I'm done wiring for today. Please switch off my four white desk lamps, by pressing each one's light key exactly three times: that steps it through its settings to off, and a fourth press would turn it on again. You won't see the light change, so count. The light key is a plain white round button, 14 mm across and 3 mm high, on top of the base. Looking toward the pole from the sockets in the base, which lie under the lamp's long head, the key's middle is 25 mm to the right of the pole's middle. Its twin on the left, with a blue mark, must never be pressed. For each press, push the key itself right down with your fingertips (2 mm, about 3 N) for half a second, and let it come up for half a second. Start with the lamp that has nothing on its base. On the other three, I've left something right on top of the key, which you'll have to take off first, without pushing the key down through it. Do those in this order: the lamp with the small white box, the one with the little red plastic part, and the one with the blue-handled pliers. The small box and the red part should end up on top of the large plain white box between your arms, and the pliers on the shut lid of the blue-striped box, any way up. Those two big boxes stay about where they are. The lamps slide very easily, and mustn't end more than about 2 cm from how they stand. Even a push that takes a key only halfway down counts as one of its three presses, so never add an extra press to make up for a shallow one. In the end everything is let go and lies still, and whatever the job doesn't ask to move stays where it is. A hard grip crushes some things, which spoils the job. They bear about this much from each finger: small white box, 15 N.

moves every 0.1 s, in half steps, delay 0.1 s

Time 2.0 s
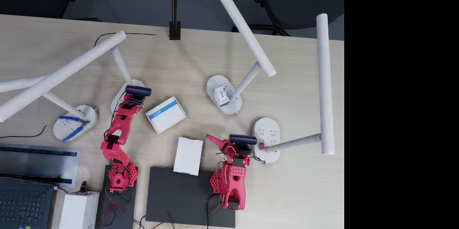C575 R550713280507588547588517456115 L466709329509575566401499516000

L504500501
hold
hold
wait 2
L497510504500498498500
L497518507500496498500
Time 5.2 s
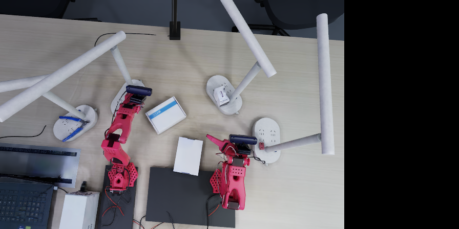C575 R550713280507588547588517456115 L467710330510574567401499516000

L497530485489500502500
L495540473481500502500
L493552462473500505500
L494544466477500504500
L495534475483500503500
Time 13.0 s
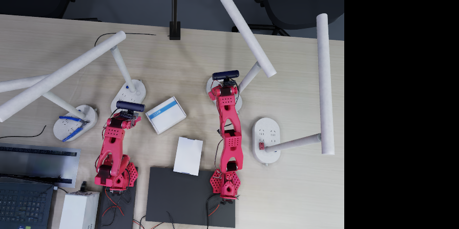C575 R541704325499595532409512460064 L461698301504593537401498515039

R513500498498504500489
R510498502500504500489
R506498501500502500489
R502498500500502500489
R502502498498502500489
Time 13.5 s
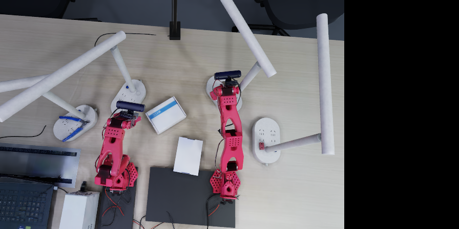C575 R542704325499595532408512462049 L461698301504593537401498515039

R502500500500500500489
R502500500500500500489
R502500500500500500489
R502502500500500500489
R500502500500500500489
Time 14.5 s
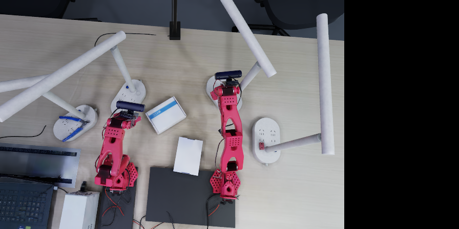C575 R543704325500595532408512462029 L461698301504593537401498515039

R485486501506494501505
R487484502508496502500
R490490500
R494496501
hold
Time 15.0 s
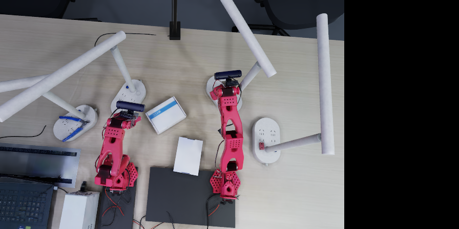C575 R542702325499594534409513462029 L461698301504593537401498515039

hold
hold
hold
hold
hold
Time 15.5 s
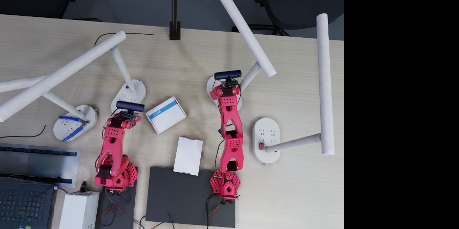C575 R542702326499594535409513461029 L461698301504593537401498515039

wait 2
R484496497500494500500
R467494494502488500500
R430488472504476503500
R405484453504468503500
R398486427498460502500
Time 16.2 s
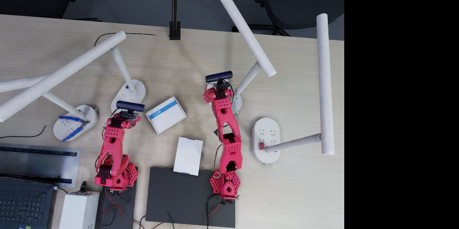C575 R528699321491593537416513447029 L461698301504593537401498515039

R409488411496460501500
R422486399496460501500
R431490395496460501500
R445494385496456501500
R455496373496452501500
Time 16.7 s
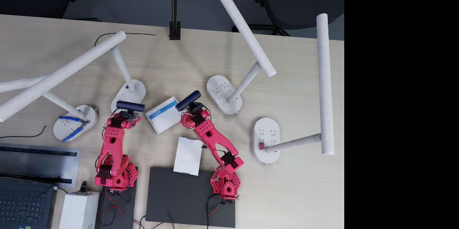C575 R507696294477593528442510419029 L461698301504593537401498515039

R479500368494450499500
R494504364494448497500
R513514378494450497500
R525520393495452495500
R523524433497470495500
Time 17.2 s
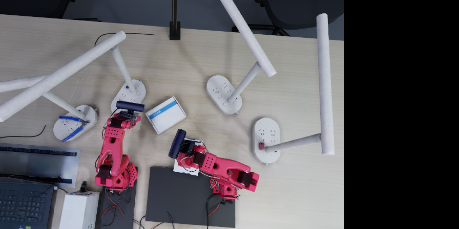C575 R504697262466593511484506401029 L461698301504593537401498515039

R515526466498484498500
R507526487
R501522496
R502510500500500500520
R502504498500500500520
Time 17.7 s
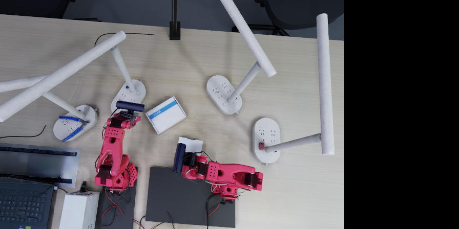C575 R506702257467594508491505401033 L461698301504593537401498515039

R502502500500500498515
hold
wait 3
R499494496500498500500
R497486493500496502500
R499472496
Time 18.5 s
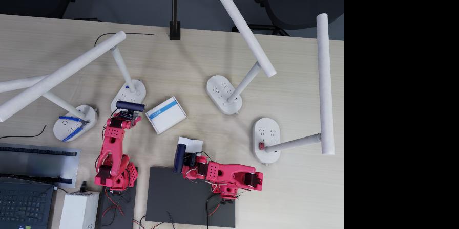C575 R506703257468594508492505400048 L461698301504593537401498515039

R500458498500500498500
R496452509504494501500
R494454519510488502500
R495470538518476501495
R493480556526468503495
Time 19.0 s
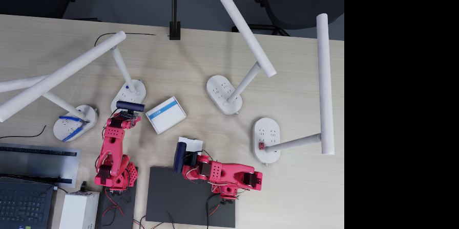C575 R505692259465593510503512401047 L461698301504593537401498515039

R500498561527466497491
R504508562528466493493
R511512561528466491491
R515514562529468489494
R520518563529468485491
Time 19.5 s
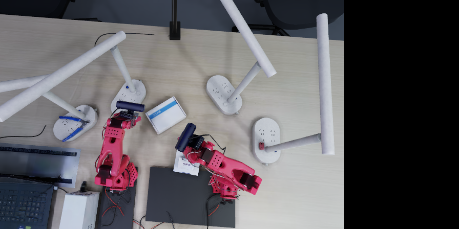C575 R506692275464590525534537414035 L461698301504593537401498515039

R525518562530468483494
R531520561530468481492
R535522560529468477494
R542524559527470475491
R546524558528470473494
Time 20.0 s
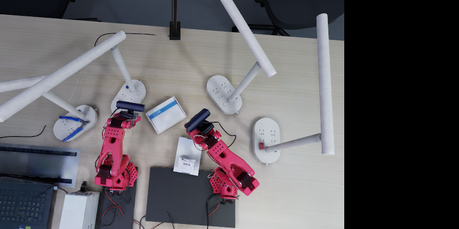C575 R513696292470586541564550442024 L461698301504593537401498515039

R551524555524470470492
R555524551523472468494
R560524550523472466491
R562526547521472463494
R569524546520472461494
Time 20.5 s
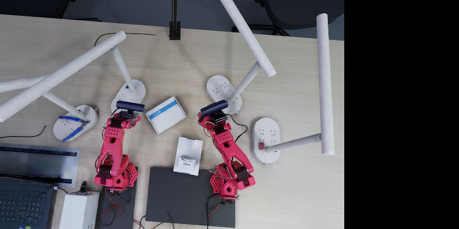C575 R527701306483582555589536474012 L461698301504593537401498515039

R573524545519474457500
R575526543515474456500
R577530543513476456500
R558528536510484469495
R535522527506492481495
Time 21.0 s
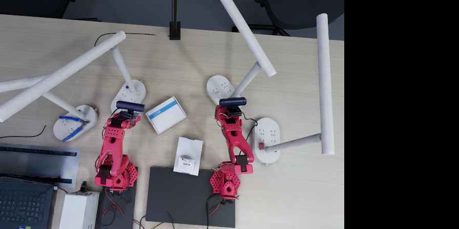C575 R545710316500578562600503497003 L461698301504593537401498515039

R515512515502494490500
R509502508
R505496505
R506498503
R504498503
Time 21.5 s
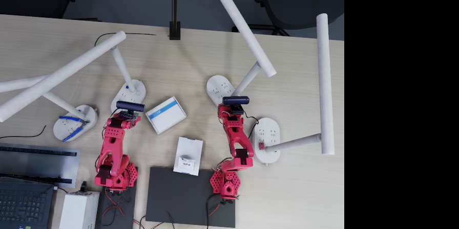C575 R546712318501578563600499499000 L461698301504593537401498515039

R504498503
hold
hold
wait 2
R506506501500502500500
R509512504
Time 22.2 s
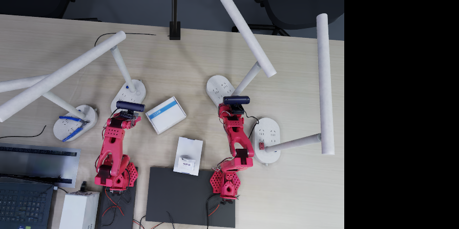C575 R547712318502577563600498499000 L461698301504593537401498515039

R505520495496502499500
R501524486492500500500
R499540471480500500500
R500552459471500501500
R499542465475500501500
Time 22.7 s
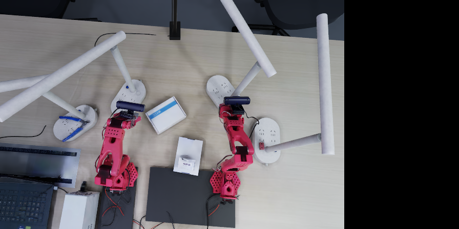C575 R548714319503577563600498498000 L461698301504593537401498515039

R499534471481502502500
R499530473482502501500
R499530473482500501500
R499532471482500501500
R499530473482502501500
R500526478484502501500
R500522480485500501500
R499476506506500501500
R500430533525500499500
R501440529520500500500
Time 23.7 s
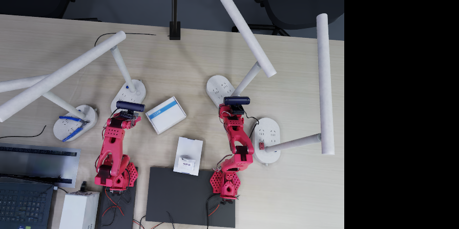C575 R548714317503580560600498498000 L461698301504593537401498515039

R501456527520500500500
R501460529522500500500
R501460529522500500500
R501458527522500500500
R501458529522500500500
R500468522516500499500
R499478514512500500500
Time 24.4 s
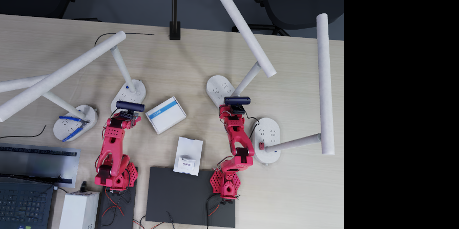C575 R548713317503580560600498498000 L461698301504593537401498515039

R500494510508500500500
R501510506
R499522496498500500500
R499528485492500500500
R499538473482500501500
